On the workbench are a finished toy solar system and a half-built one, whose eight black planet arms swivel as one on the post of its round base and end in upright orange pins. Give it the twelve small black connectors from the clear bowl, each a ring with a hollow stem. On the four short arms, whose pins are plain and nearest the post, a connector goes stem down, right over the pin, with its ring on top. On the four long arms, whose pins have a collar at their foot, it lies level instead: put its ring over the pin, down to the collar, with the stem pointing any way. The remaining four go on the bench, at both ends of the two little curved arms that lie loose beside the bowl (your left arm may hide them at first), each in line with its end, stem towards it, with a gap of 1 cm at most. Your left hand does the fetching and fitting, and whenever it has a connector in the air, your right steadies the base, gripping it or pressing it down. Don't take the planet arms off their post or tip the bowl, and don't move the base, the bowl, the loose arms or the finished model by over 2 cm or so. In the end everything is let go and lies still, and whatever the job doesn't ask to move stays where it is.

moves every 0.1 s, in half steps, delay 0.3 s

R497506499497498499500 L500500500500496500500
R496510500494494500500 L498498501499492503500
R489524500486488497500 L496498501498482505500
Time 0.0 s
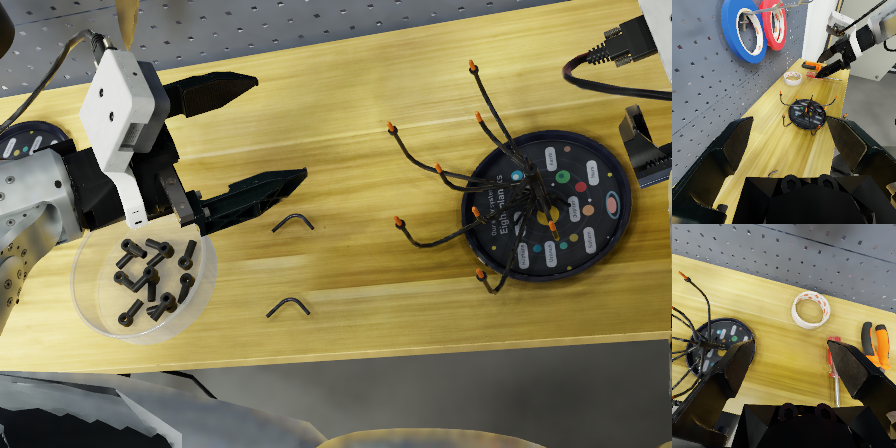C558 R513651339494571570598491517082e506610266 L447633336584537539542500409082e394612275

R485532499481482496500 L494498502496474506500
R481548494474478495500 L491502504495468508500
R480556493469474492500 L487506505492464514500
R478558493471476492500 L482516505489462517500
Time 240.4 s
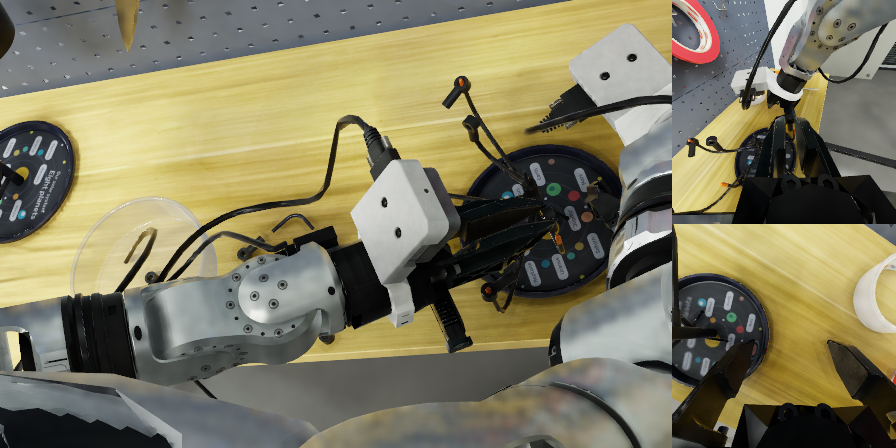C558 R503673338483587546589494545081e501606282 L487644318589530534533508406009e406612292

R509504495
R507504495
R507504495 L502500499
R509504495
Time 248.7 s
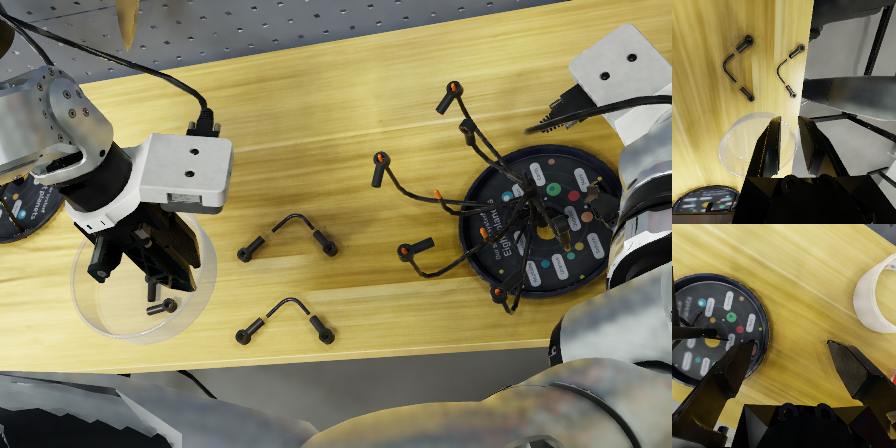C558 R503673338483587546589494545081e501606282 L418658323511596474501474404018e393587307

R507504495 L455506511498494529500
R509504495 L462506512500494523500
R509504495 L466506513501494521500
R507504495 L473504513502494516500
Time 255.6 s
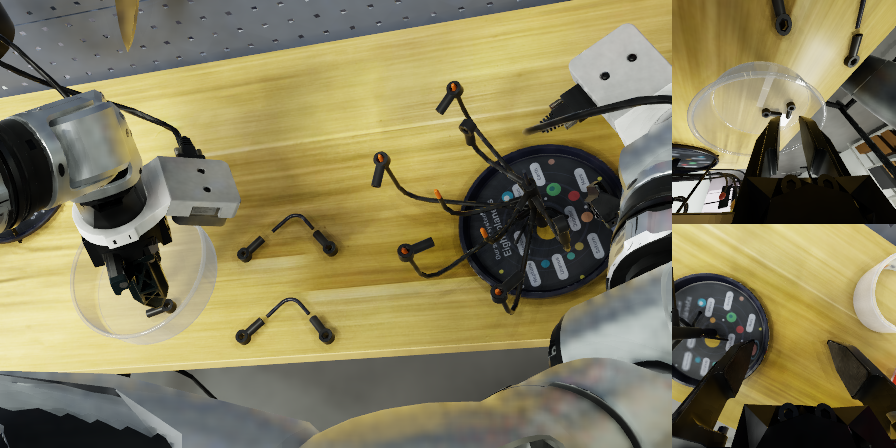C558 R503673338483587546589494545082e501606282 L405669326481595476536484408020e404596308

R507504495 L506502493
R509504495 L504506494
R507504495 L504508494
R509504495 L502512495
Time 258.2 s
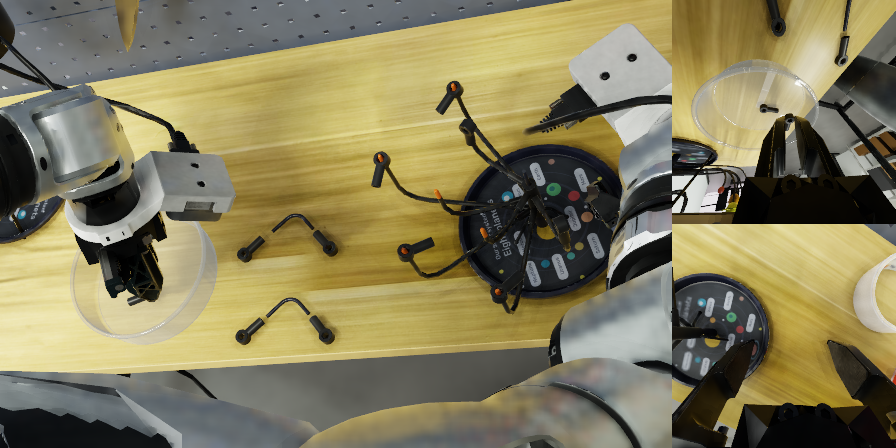C558 R503673338483587546589494545082e501606282 L405664325481595476537484409010e401593308

R507504495 L501496502
R507504495 L501496502
R507504495 L501496502
R507504495 L501496502
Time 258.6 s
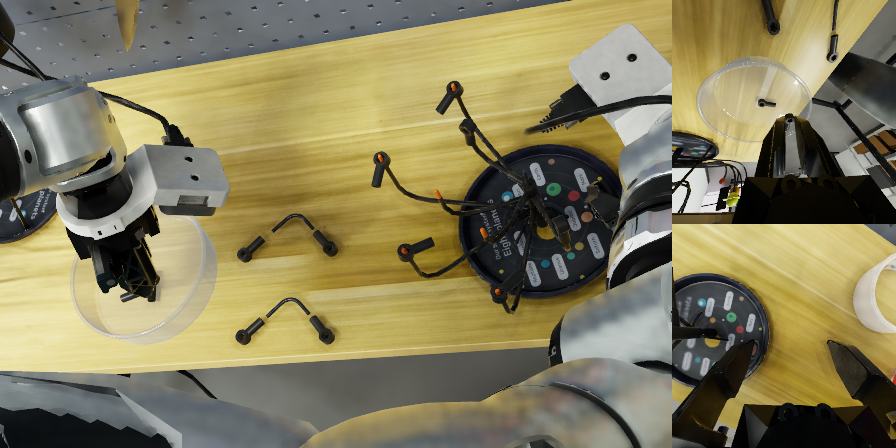C558 R503673338483587546589494545082e501606282 L406663324482595475537483409010e400591309

R507504495 L501496504
R507504495
R507504495
R507504495
R507504495
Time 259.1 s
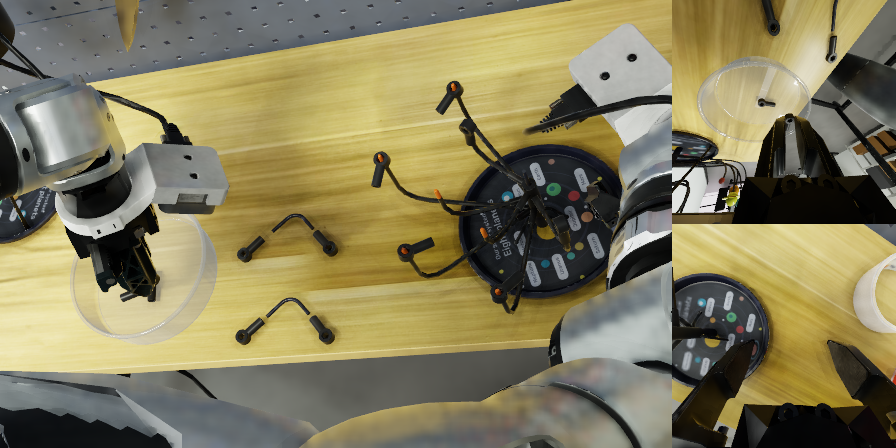C558 R503673338483587546589494545082e501606282 L406663325482595475538484409010e400591309

R507504495 L497500503500504500500
R507504495 L493502505500508500500
R509504495 L487504511500518500500
R507504495 L479504519501526502500
R507504495 L475504524501536502500
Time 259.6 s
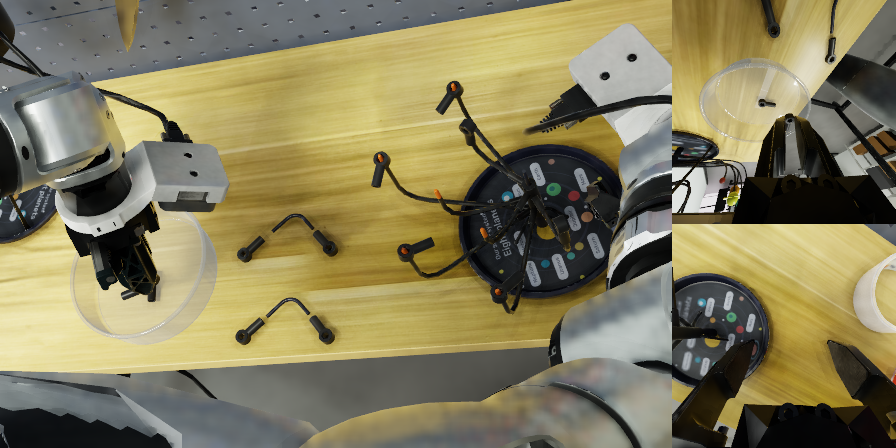C558 R503673338483587546589494545082e501606282 L406662325483595475536483408010e400591309

R507504495 L472506523501540502500
R507504495 L474508523501544502500
R507504495 L476508520501544502500
R507504495 L479506519501544502500
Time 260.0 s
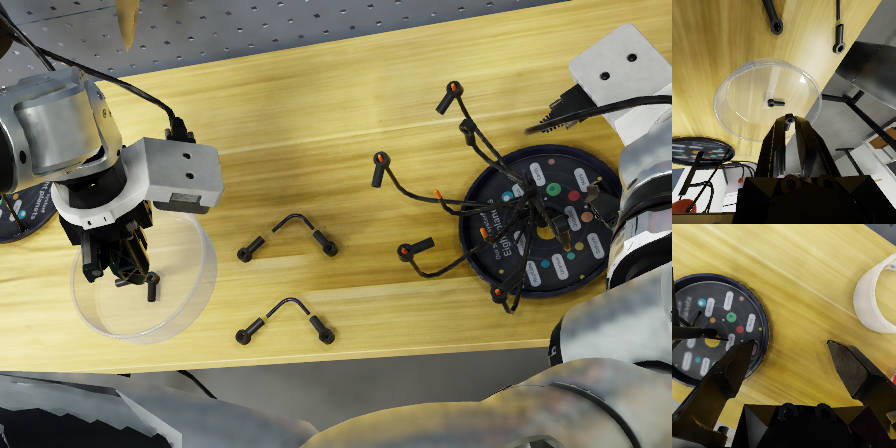C558 R503673338483587546589494545082e501606282 L403663328479596479520483403010e399590309

R507504495 L480506516499542503500
R507504495 L484506515499544503500
R507504495 L483506513501544504500
R507504495 L488506509501540502500
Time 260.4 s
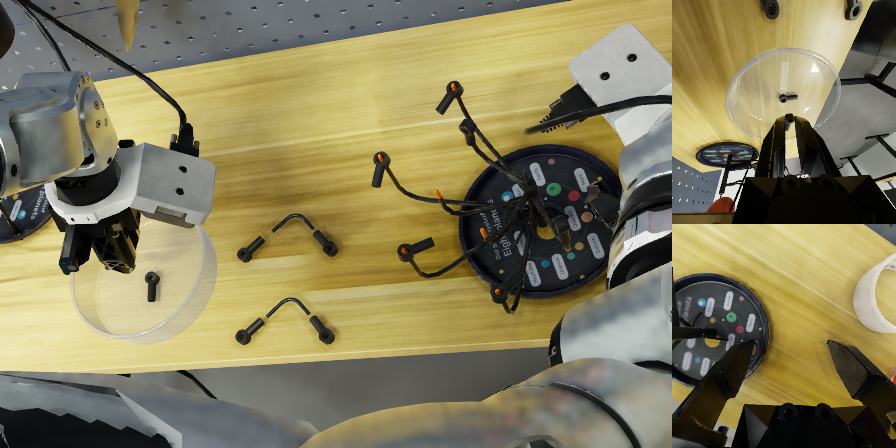C558 R503673338483587546589494545082e501606282 L400664332475596485495483401010e399590309

R507504495 L491506505501536502500
R509504495 L495504504501528502500
R509504495 L496502501501520502500
R507504495 L496508501501512502500
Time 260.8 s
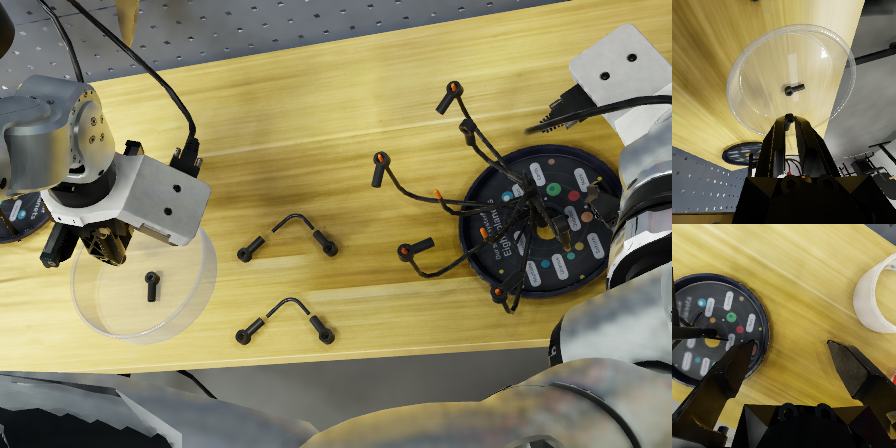C558 R503673338483587546589494545082e501606282 L398665333472596491476484404010e398589309

R507504495 L496514501498506501500
R507504495 L496522500
R507504495 L495524498
R507504495 L495524498
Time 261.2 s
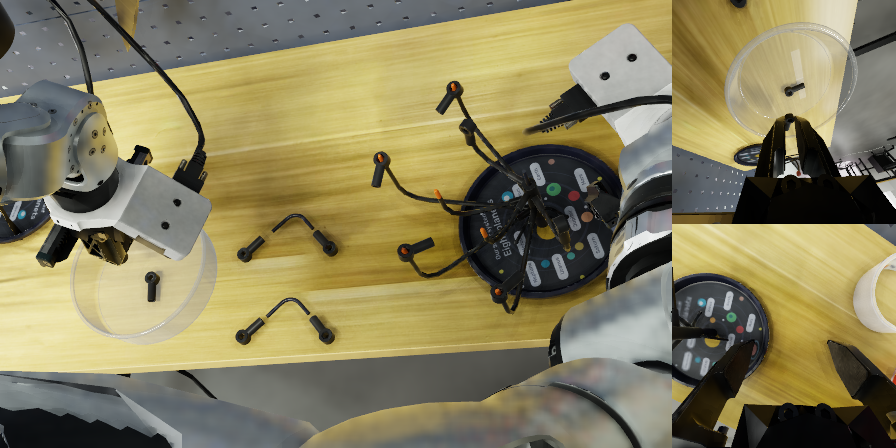C558 R503673338483587546589494545082e501606282 L398666334471596494466484407010e398589309

R507504495 L497516499
R507504495 L494514500
R507504495 L496516500
R507504495 L497520497
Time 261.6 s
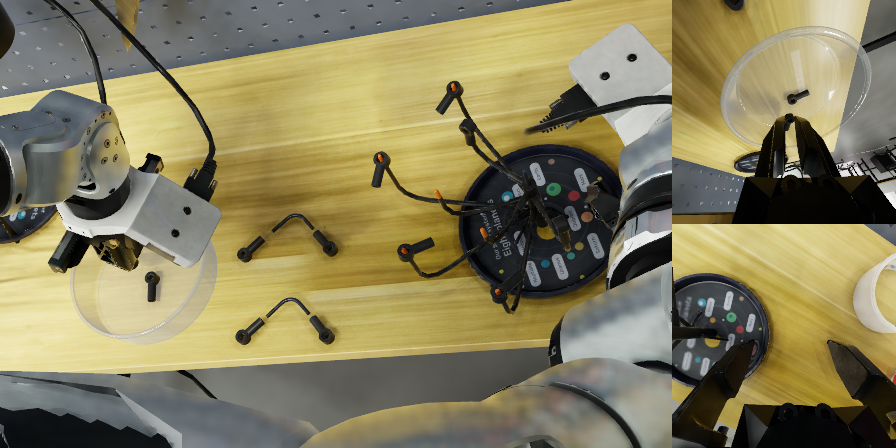C558 R503673338483587546589494545082e501606282 L399669334472596494465484408010e400592309

R507504495 L495514498
R507504495 L495510498
R507504495 L497508497
R507504495 L499508496
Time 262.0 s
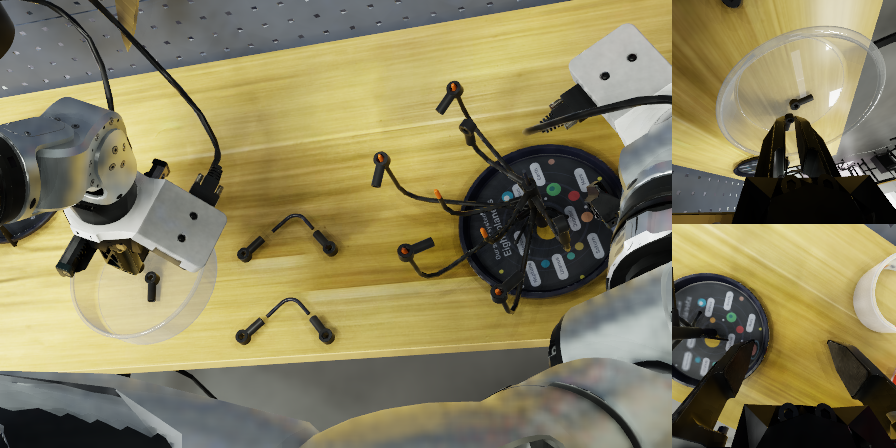C558 R503673338483587546589494545082e501606282 L398672334472596494465484408010e402594308

R507504495 L497504497
R507504495 L497504497
R507504495 L497504497
R507504495 L497502497
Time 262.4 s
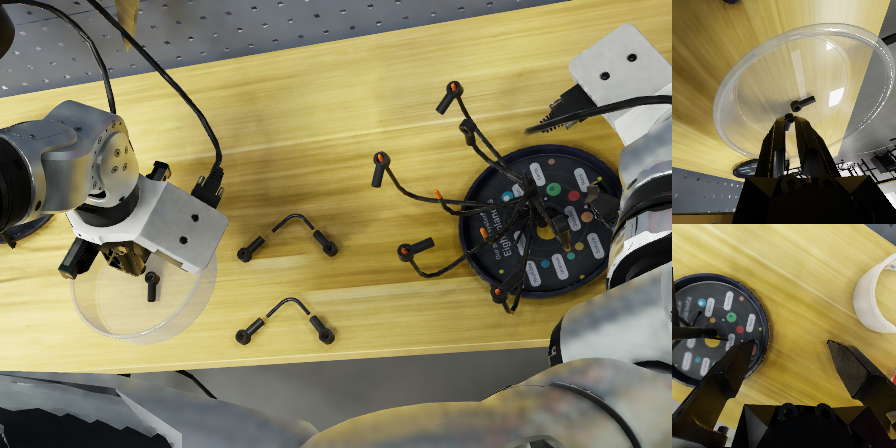C558 R503673338483587546589494545082e501606282 L398672334472596494465484408010e403595308

R507504495
R507504495 L500502496
R507504495
R507504495
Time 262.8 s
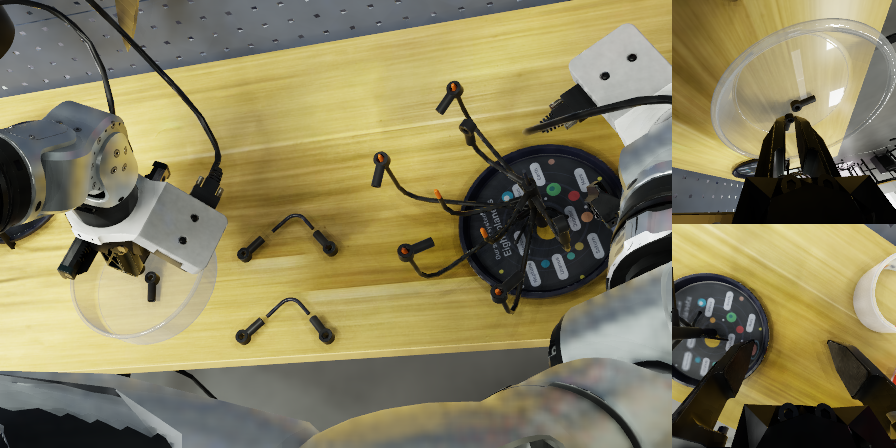C558 R503673338483587546589494545082e501606282 L398673334471596494466484408010e403595308

R509504495 L497502499501500502514
R507504495 L497502499501500502506
R507504495
R507504495
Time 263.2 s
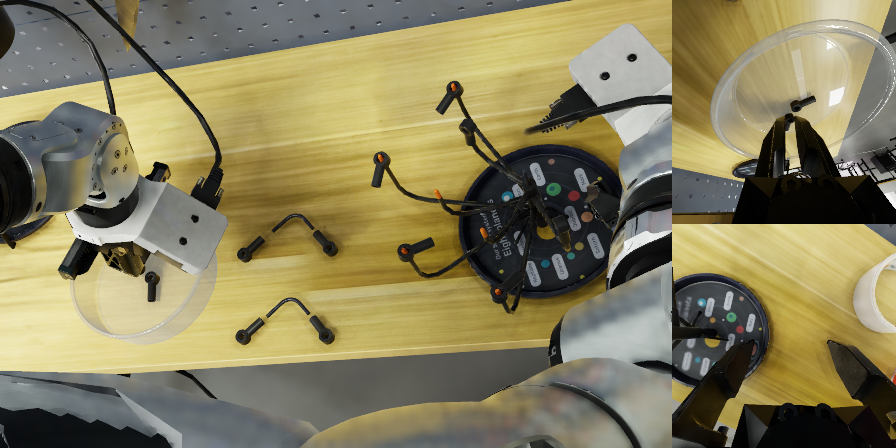C558 R503673338483587546589494545082e501606282 L398673334471596494465484408014e403595308

R507504495
R507504495
R507504495
R507504495 L500492500
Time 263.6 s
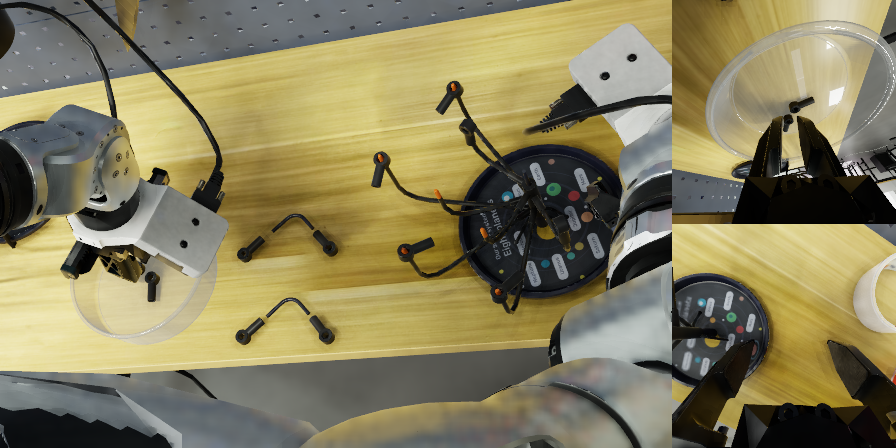C558 R503673338483587546589494545082e501606282 L398673334471595494465484408016e402595308

R507504495 L500486500
R507504495 L503472501
R507504495 L501460504
R507504495 L503456501505504502500
R507504495 L506458498509508507500
R509504495 L507468497515516511500
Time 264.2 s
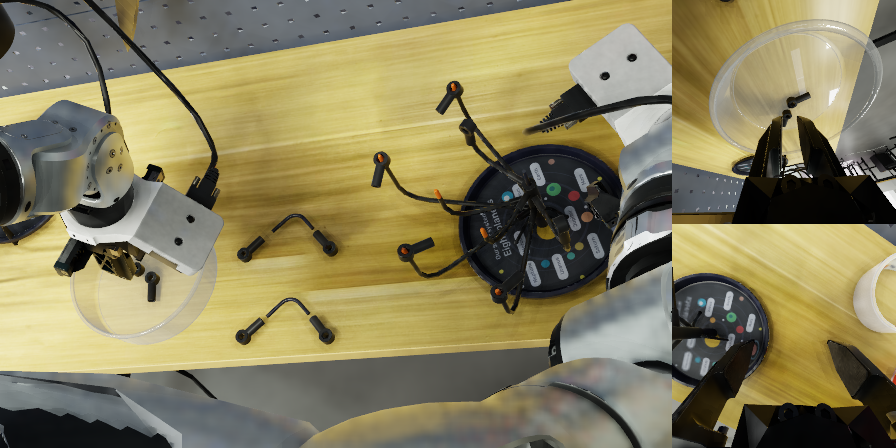C558 R503673338483587546589494545082e501606282 L397669334470595494466484407016e400592308

R507504495 L506476500519522512500
R507504495 L503486503523522509500
R507504495 L502492506523522504500
R507504495 L502500506518516502500
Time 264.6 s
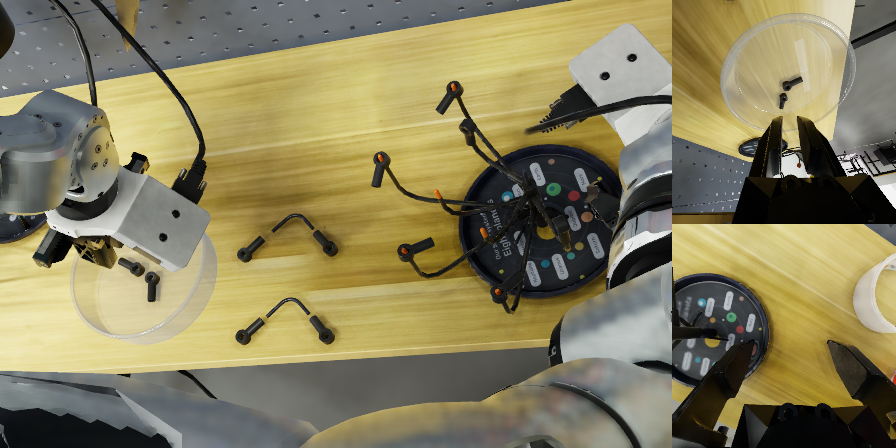C558 R503673338483587546589494545082e501606282 L397663333465593504459488409016e396587309

R507504495 L503506503513510499500
R507504495 L503506503507506497500
R507504495 L505504502505504496500
R507504495 L503502503
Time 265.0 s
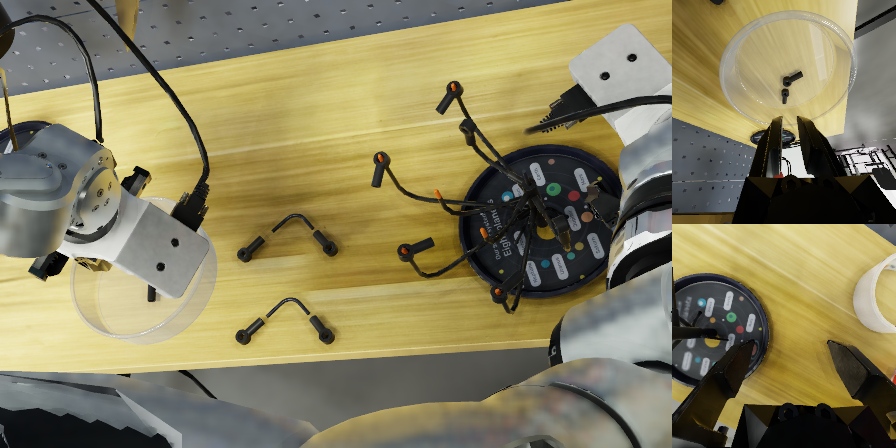C558 R503673338483587546589494545082e501606282 L397663334463591517451497413016e394587308

R507504495
R507504495
R507504495
R507504495
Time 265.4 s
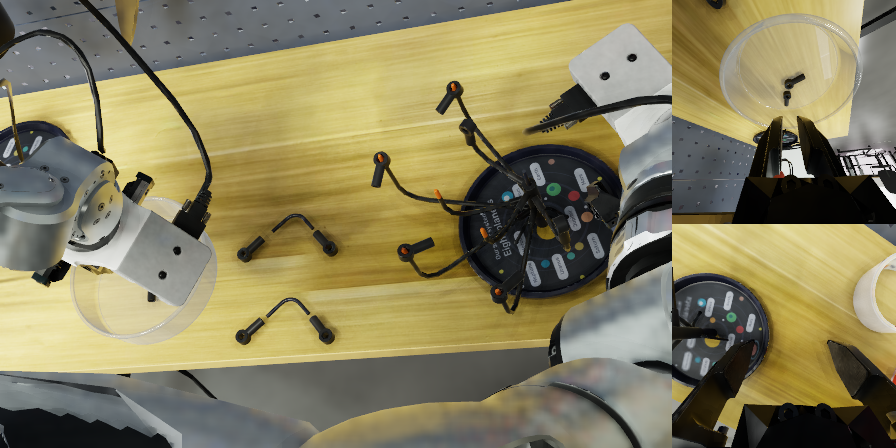C558 R503673338483587546589494545082e501606282 L398664334465592519449499414016e394587307

R507504495
R507504495
R507504495
R507504495
R507504495
R507504495 L500506500500500500507
R507504495 L500512500500500500507
R507504495 L500526500500502500500
R507504495 L503534501500504500500
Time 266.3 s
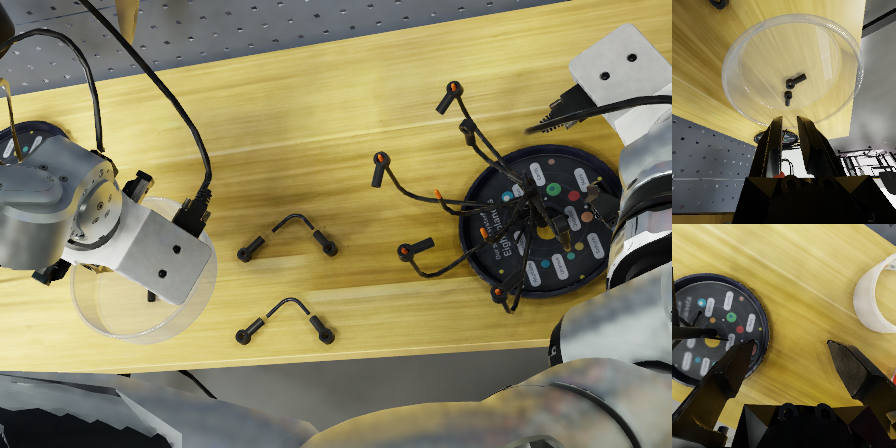C558 R503673338483587546589494545082e501606282 L398664334466592520449499414018e394588307

R507504495 L503532503
R509504495 L500524504
R509504495 L501514502500502500500
R507504495 L500506500
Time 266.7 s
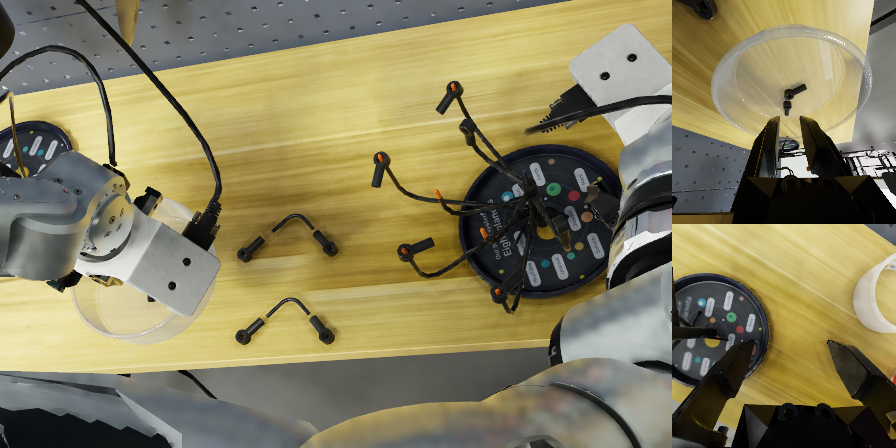C558 R503673338483587546589494545082e501606282 L398669334466592520447499415022e395590307

R507504495
R507504495
R507504495 L500504500
R509504495 L498508501
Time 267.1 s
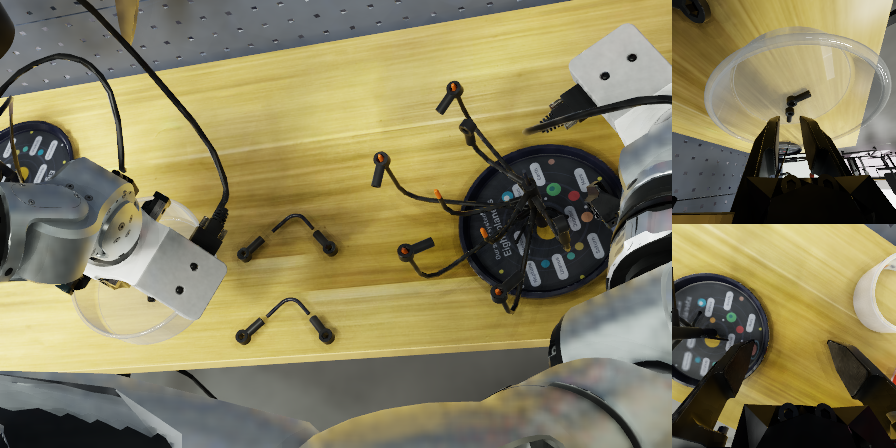C558 R503673338483587546589494545082e501606282 L398671334466592521447499415022e396592307

R507504495 L497512499
R507504495 L499514496
R509504495 L501512497
R507504495 L501508497
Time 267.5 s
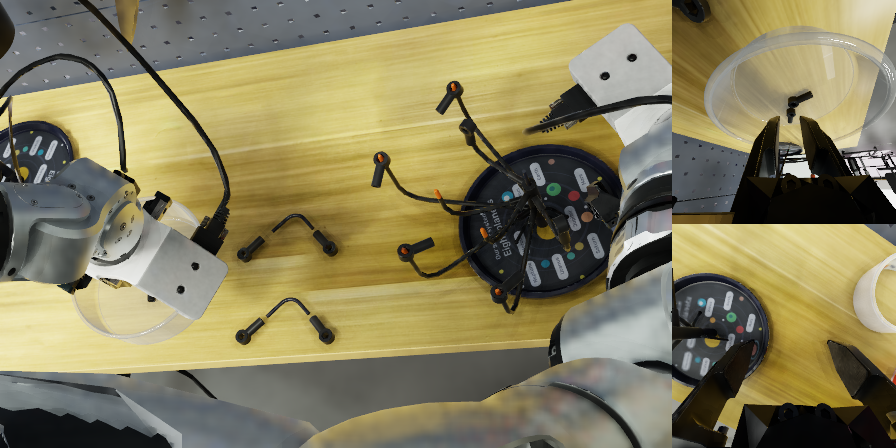C558 R503673338483587546589494545082e501606282 L398671334466592521447500415022e397593306

R507504495
R507504495
R507504495
R507504495
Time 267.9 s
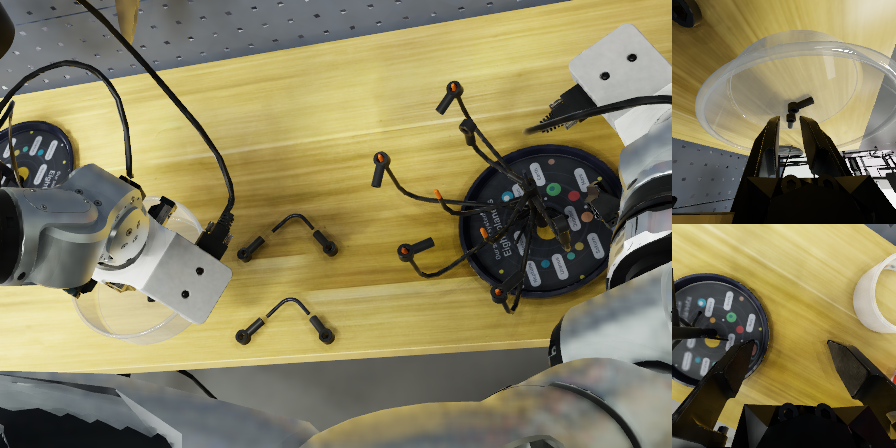C558 R503673338483587546589494545082e501606282 L398673334466592521446499416022e398594306

R507504495 L501500497500500500484
R507504495 L500500500500500500484
R507504495 L500500500500500500493
R507504495
R507504495
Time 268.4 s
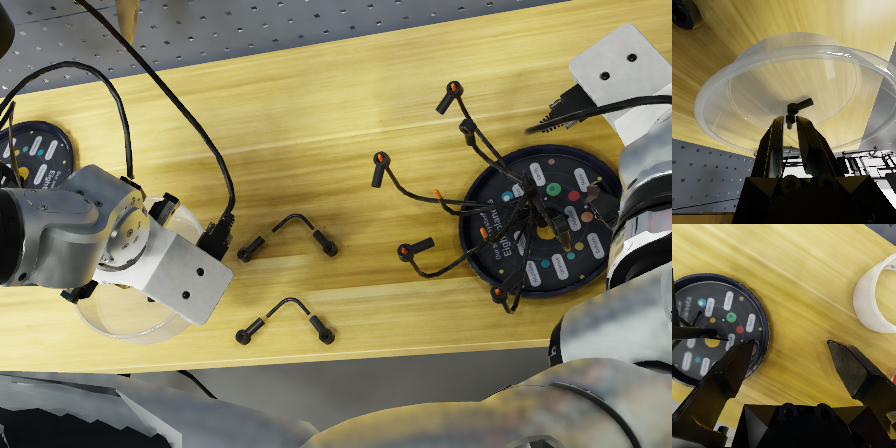C558 R503673338483587546589494545082e501606282 L398673334466592521447499415009e398594306

R507504495
R507504495 L500496500
R507504495 L500492500
R507504495 L498478501
R507504495 L497466503
R509504495 L500456500
R507504495 L502454499
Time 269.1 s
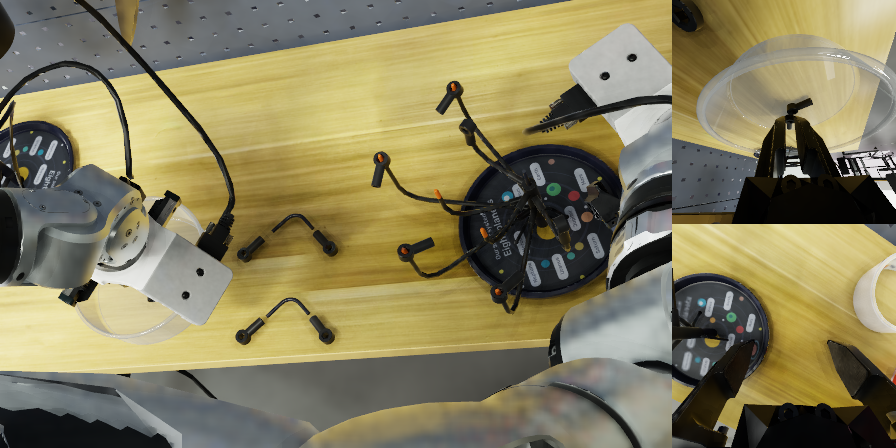C558 R503673338483587546589494545082e501606282 L398672334466592521447499415009e397593306

R507504495 L502462499
R507504495 L503472501
R507504495 L503484501
R507504495 L501492502
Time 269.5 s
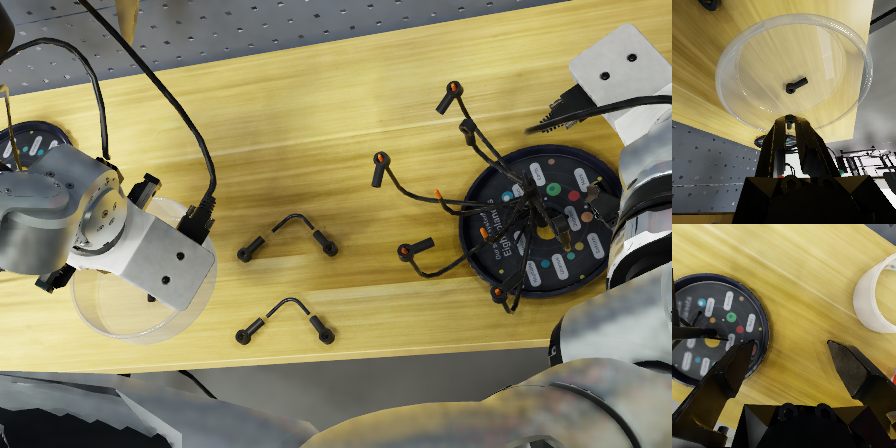C558 R503673338483587546589494545082e501606282 L397664334466592520447499415009e394588307

R507504495 L500496504
R507504495 L500496504
R507504495 L500496504
R507504495 L500496504
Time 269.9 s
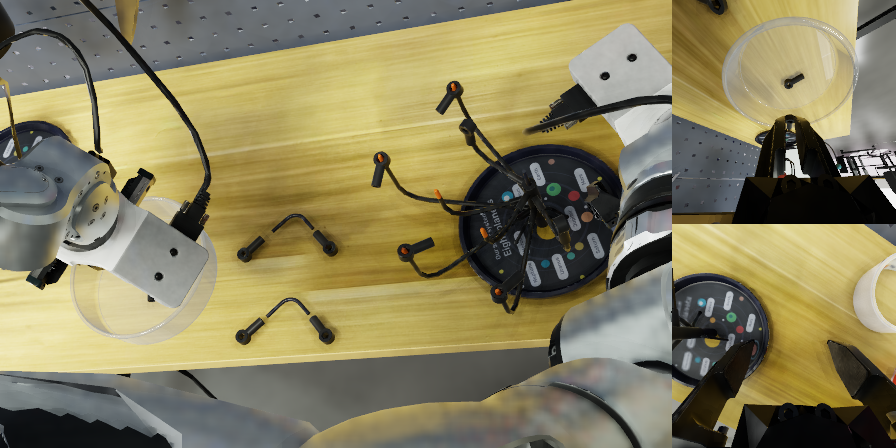C558 R503673338483587546589494545082e501606282 L398663334466592520447499415009e393586307

R507504495 L500496504
R507504495 L500498504
R507504495
R507504495
R507504495
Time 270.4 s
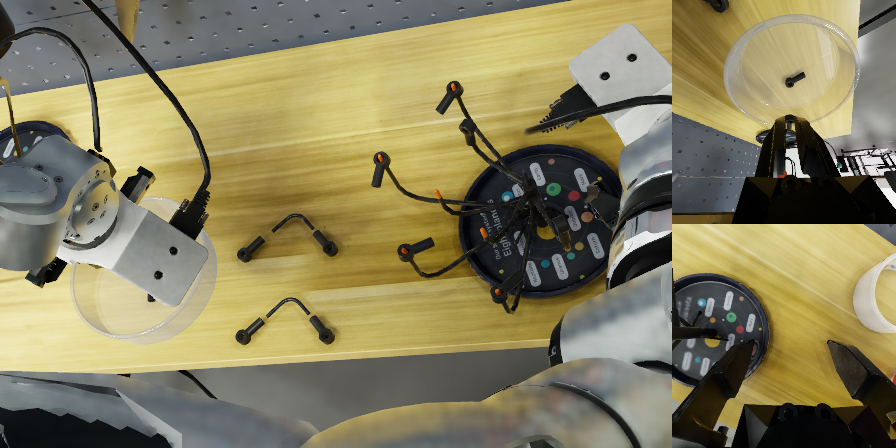C558 R503673338483587546589494545082e501606282 L398663334466592521447499415009e393586307

R509504495 L510496498499496498500
R507504495 L520494497498494494500
R507504495 L544488492495486487500
R509504495 L567484485490480480500
R507504495 L579480483488476475500
R507504495 L585478481489474472500
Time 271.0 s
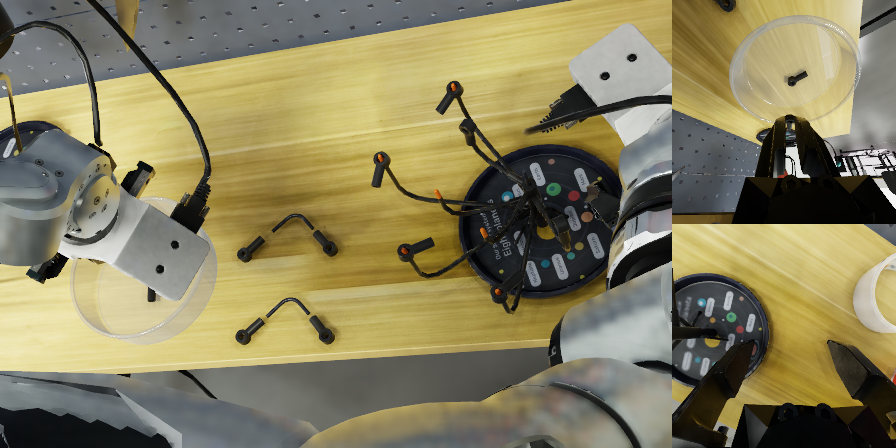C558 R503673338483587546589494545082e501606282 L400661334467592519449500414009e394586308

R509504495 L569482484491478478500
R509504495 L571482484492478473500
R507504495 L575478484493476471500
R507504495 L563484487495482474500
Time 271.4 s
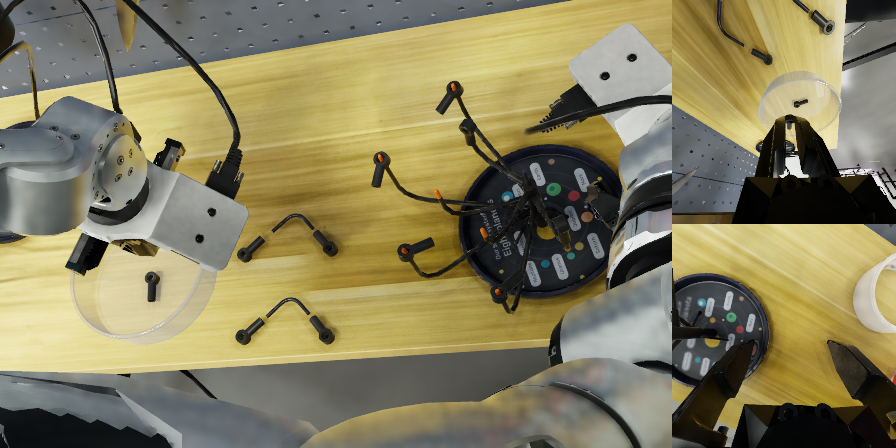C558 R503673338483587546589494545082e501606282 L413658331478597510462501408009e395585309

R509504495 L565484486494482472500
R507504495 L572480486494478468500
R507504495 L585476483493476460500
R507504495 L587474486494476457500
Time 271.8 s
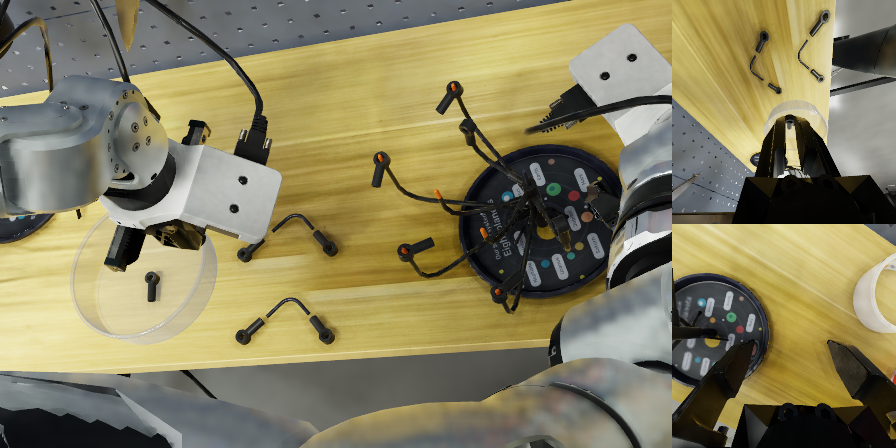C558 R503673338483587546589494545082e501606282 L423655329491599505473502404009e396586309

R507504495 L582476486496478456500
R507504495 L579474489498478456500
R507504495 L577472490500478455500
R507504495 L576470492499480453500
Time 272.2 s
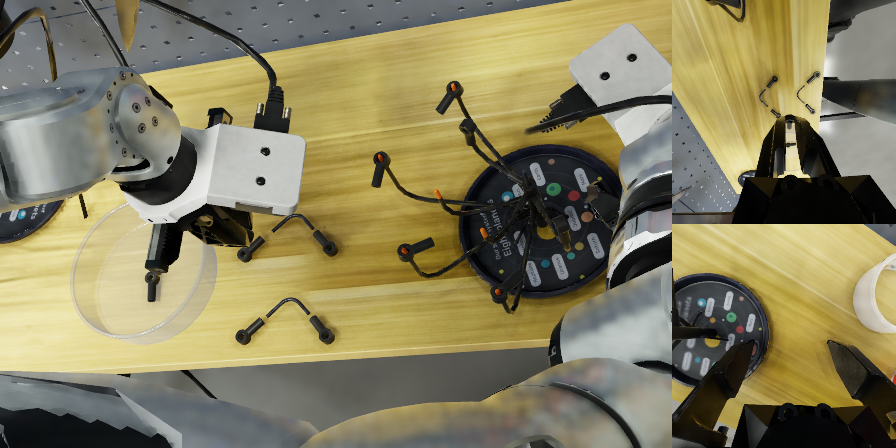C558 R503673338483587546589494545082e501606282 L435652326512599502488503401009e396589308

R507504495 L576470492501480452500
R507504495 L575468495503482452500e496542467
R507504495 L573468494506482453500
R507504495 L566466500510482453500
